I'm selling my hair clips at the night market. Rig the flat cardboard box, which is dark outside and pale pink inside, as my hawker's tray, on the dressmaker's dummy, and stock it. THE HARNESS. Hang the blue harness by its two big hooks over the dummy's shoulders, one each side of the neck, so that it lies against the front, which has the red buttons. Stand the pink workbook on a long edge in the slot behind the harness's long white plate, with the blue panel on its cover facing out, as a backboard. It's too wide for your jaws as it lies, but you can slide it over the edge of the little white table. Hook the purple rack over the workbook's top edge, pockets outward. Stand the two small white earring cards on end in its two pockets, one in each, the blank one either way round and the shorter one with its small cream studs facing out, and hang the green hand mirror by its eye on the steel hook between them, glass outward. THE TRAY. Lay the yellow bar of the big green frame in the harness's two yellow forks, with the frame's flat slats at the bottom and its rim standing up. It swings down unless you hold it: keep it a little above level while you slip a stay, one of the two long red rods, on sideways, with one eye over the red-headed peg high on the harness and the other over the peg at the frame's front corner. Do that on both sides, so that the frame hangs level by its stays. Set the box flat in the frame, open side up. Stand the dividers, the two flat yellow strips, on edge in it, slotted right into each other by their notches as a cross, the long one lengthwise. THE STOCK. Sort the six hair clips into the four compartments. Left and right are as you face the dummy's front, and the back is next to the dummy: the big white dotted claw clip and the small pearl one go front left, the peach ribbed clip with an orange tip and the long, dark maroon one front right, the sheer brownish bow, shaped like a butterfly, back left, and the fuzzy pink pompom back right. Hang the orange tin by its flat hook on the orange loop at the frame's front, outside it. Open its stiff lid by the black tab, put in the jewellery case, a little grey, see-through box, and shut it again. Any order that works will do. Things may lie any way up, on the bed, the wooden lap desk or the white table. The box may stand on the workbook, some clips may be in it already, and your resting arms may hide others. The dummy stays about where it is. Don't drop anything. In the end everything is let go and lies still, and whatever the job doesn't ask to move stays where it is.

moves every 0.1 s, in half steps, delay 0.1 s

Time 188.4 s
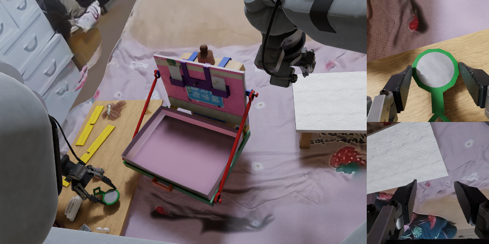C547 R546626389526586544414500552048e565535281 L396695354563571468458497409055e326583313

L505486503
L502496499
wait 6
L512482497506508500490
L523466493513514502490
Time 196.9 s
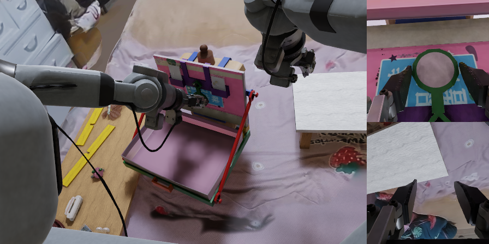C547 R546626389526586544414500552048e565535281 L480658413535573559414501551060e379555346

hold
hold
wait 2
L491482484
L482462468
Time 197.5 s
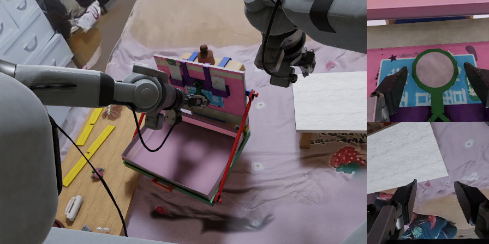C547 R546626389526586544414500552048e565535281 L479658412535573559414500551066e378555345

L463458473493498498500
L445468483489496497500
L454478499493494498500
L453492503489494499500
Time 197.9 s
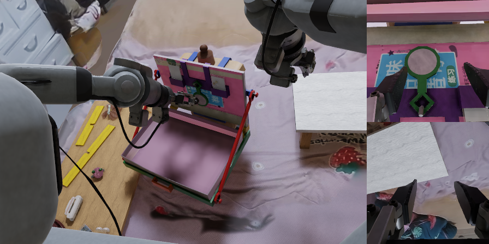C547 R546626389526586544414500552048e565535281 L470650409534575556412504548066e368551340

L440500507485492498500
L423496523486486496500
L455498516493492498500
L455500516493492498500
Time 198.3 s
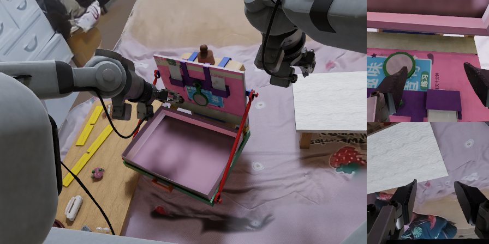C547 R546626389526586544414500552048e565535281 L460650410533580551410509543066e360551336

L441504513489490497500
L423504523491486497500
L454502514495492497500
L453504512495492497500e483496484
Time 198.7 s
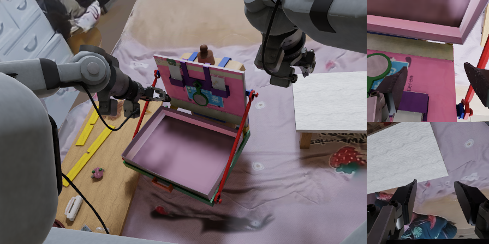C547 R546626389526586544414500552048e565535281 L447651413531582548408514535066e353552332

L441508513493490498500e478498482
L421510521494486500500
L453506512496492499500
L455508511498492499500
